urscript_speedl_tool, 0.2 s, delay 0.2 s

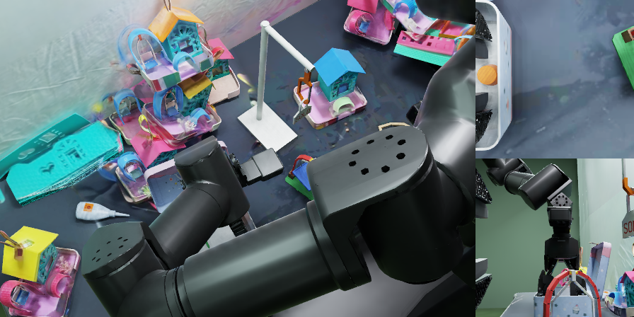R 258 924 444, -93 -14 -35, -12 99 -9, 41. L -7 1052 408, 17 98 6, 42 -1 -91, 35. Camera 1084, 0 89 46, 100 0 0

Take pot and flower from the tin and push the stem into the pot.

speedl(in_tool([0.000, 0.000, 0.000, 0.00, 0.00, 0.00]), a=5) # right
rq_move(124) # right
speedl(in_tool([-0.004, -0.005, 0.021, 0.00, 0.00, 0.00]), a=5) # left
rq_move(143) # left
